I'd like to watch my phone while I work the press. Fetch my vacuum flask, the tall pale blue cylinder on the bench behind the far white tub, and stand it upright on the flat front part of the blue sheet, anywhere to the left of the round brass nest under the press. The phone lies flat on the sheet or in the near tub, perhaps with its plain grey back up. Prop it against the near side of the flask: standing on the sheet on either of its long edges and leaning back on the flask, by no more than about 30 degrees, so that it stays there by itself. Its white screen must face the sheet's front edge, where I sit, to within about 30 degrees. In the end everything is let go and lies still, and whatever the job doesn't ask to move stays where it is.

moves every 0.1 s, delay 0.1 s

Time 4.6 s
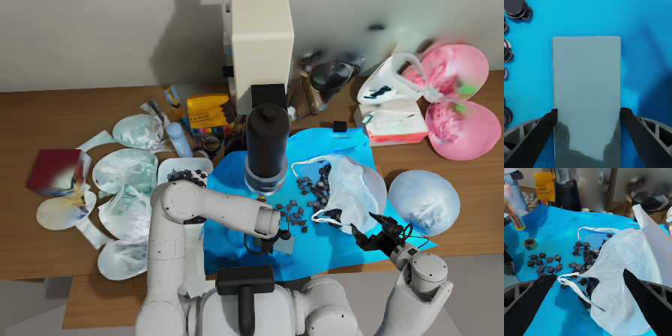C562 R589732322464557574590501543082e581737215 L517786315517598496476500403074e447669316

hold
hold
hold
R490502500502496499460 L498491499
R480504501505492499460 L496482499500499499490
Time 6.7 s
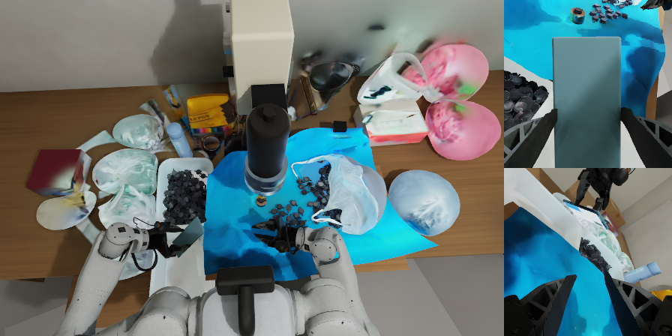C562 R494755317409536522486424564038e579747229 L432765313568571520549477416074e380708222

R442493500522482491500 L484500499498496499490
R443491500522482490500 L494501500
R445490502522482489500
R445487502522482488500
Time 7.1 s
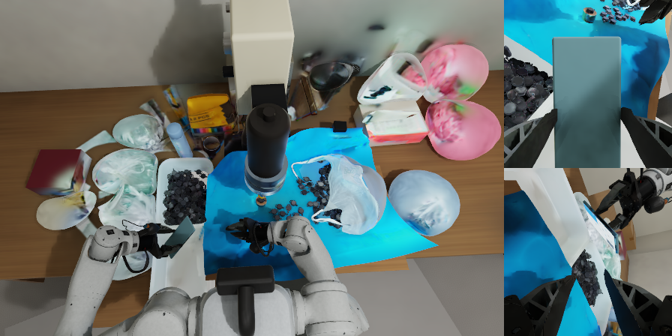C562 R471754317411544513461413531038e571755248 L426765313567570522553475419074e380706220

R449487504521484488500
R452486503520484489500
R464490502515488492500
R475492502511492495500e492490538
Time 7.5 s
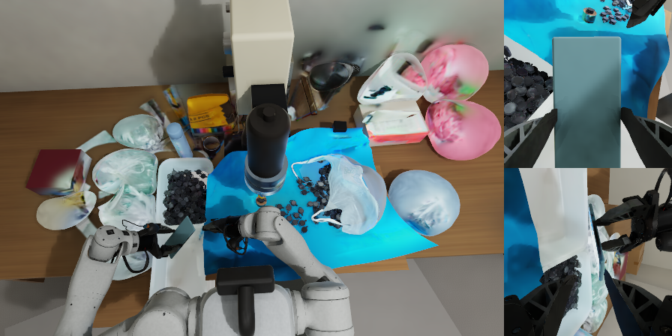C562 R452750317417555508445417496038e559757270 L426765313568570523553475419074e380706220

R488497500505496497500e502492523
R498500501502498498500
hold
hold
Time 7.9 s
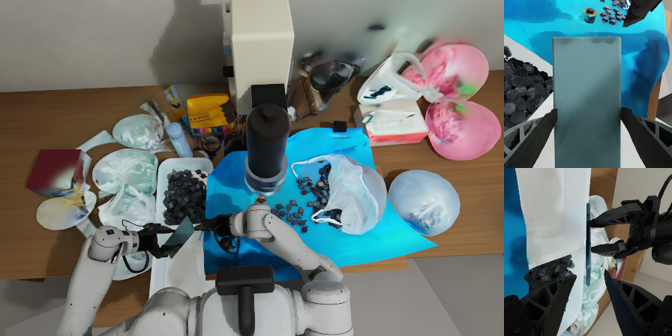C562 R447749317418557507443419487038e557755278 L426765313568570523553474419074e380706220

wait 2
R492506501
R485511501
R473517501
R466523502500500499500e481502504
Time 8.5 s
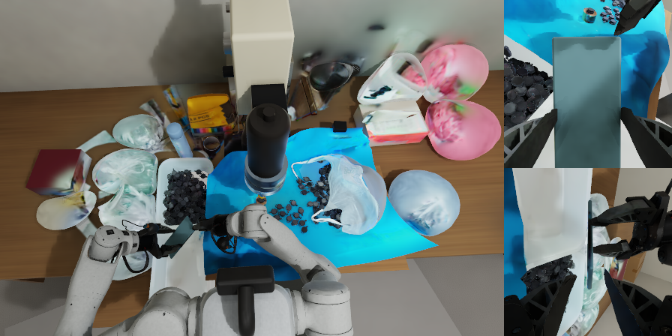C562 R443752318418557508442419487038e555755278 L426765313568570523553475419074e380706220

R470521500e484501504
R478515500
R489507500
R496502499
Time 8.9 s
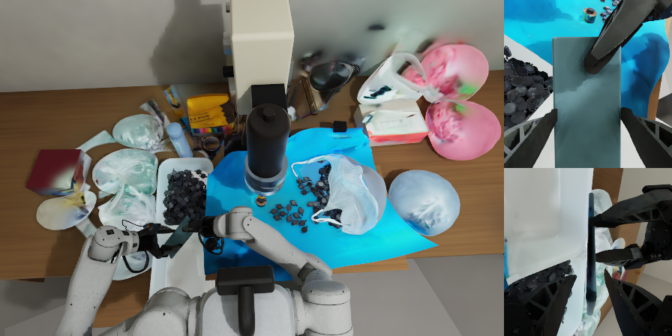C562 R433759319419558508441420487038e549756279 L426765313568570523553475419074e380706220

R499499500500500501462
R499499500500500501462
R499500500500500500476
R500500500500500500494
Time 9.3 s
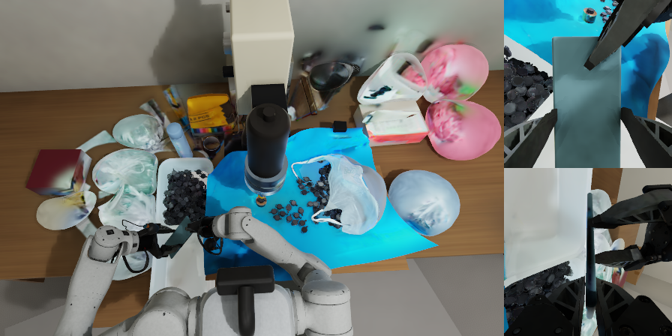C562 R433759319419558508442420487007e548756279 L426765313568570523553475419074e380706220

R500500500500500500494
R500500500500500500494
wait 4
L500499500500500500514
L500499500500500500509
L500499500500500500508
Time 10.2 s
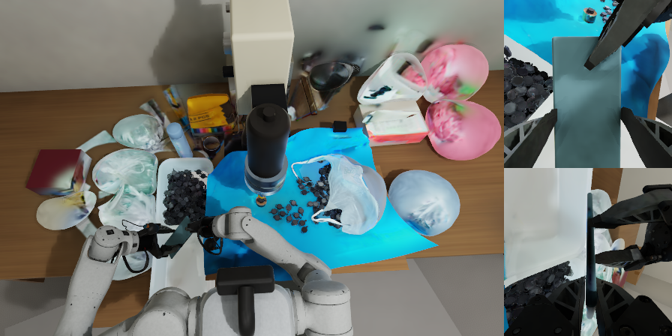C562 R433759319419558508442420487007e548756279 L426765313568570523554475419077e380706220

hold
L493493498
L486486496
R509501496495502500494 L470480508502496501500
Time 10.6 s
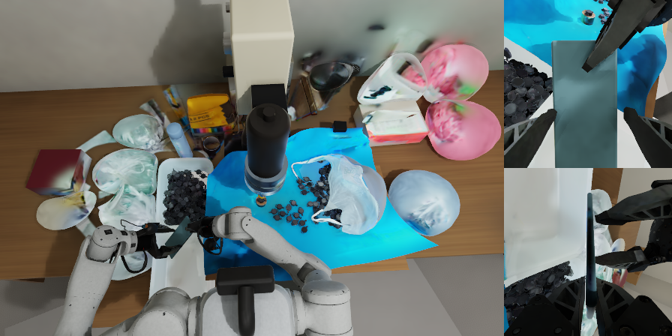C562 R433759319419558508442420487007e549756278 L425763313568570522553474419081e380706220

R518502491491504501494 L459477520503493500500
R534502487484508501494 L457482539506489499500e491487516
R546502482478511501494 L461488553508487499500e488483525
R553502483476513501494 L469496557506486501500
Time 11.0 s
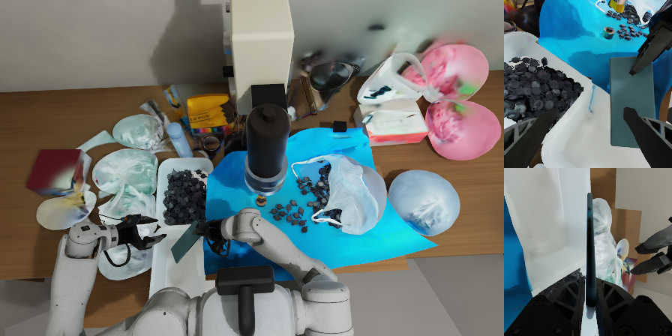C562 R443760314419559503442419506007e555757273 L409755323565567535562479424081e379704222

R554502483475514501494 L475498561506484501500
R554502486474515500494e546489476 L485497565506483501500
R553502488474515499494e549483481 L490497567506482502500
R552502493475515498494 L499498567506482503500e493472540
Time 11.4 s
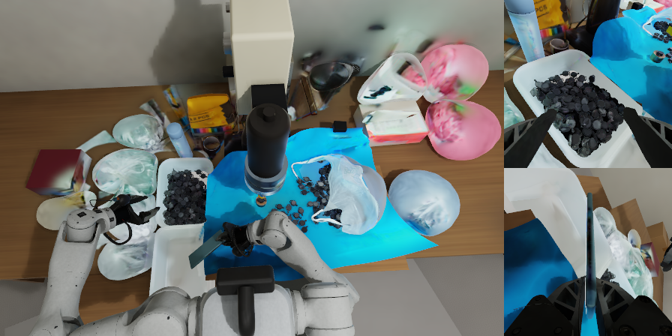C562 R464761307419559496447430547007e571755261 L399754349553563557580485441081e375698234

R550501494475515498494 L504500566505482503500e495467546
R549500496475515497494e538476485 L513508561503482503500
R548500498475515496494e541471489 L517512560502481504500
R548500502476515495494 L523511559502481504500
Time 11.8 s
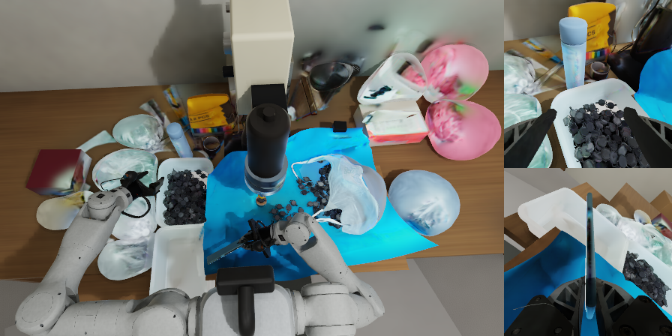C562 R484761305420559490458456580007e586747255 L398752377530559575594493468081e374688253

R546500503475516495494 L527509560502482504500
R545499506475516495494e527472495 L529511557501483504500
R544498507475516495494e529468500 L530510554501484504500
R543500509476515493494 L526509540501488503500
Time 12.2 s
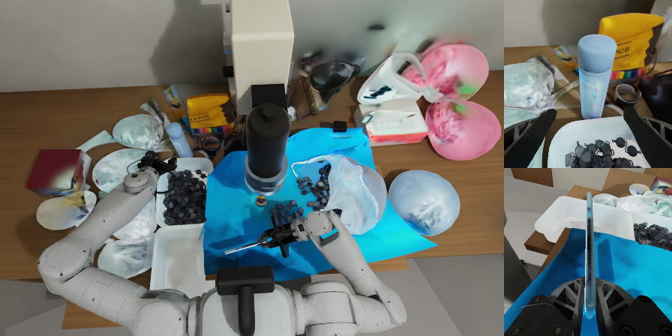C562 R502760306422561485476492597007e597737252 L405754401504557582600498497081e380682278

R538499509477513494494 L522507528501492502500e522510533
R528498509484510495494e517476506 L510505513500496501500e511509515
R520498508490507496494e517474507 L506504503
R511500503495503498494 L500503500
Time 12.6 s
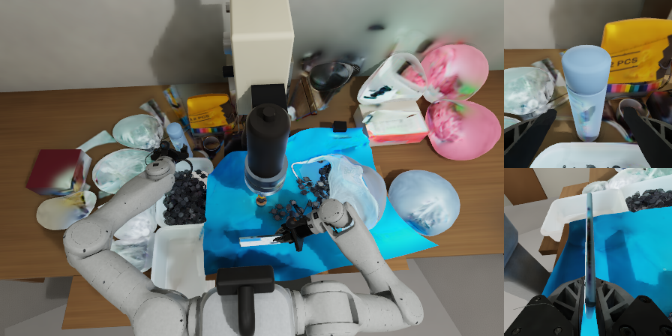C562 R515759309424562481493521597007e603728253 L411756411495556583600500507081e388684291

R503500502
hold
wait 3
L500504506
L500508511
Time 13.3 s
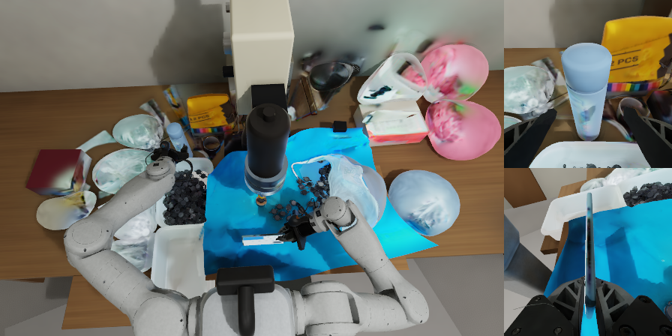C562 R517759310424562480495524597007e605725254 L411757412494556583600500507081e389684292

L500516520
L500521528
L501524531
L502525530
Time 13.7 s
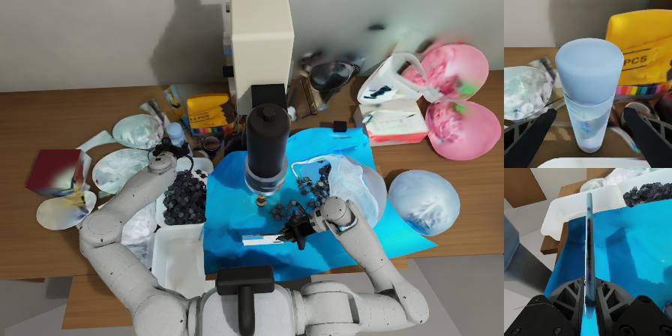C562 R517759310424562481495524597007e605725254 L410763421494556583600500507081e394688298

L502520523e522523516
L501516516e516520510
L501509507
L501504501
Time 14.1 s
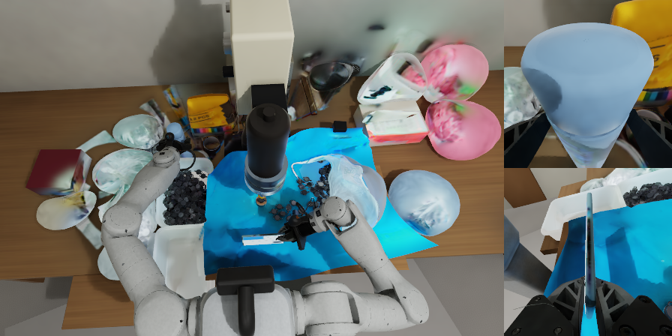C562 R517759310424562480495524597007e605725254 L410769429494556583600500507081e402696305

L501500500500501500460
L501500500500501500460
L500500500500500500460
L500500500500500500460
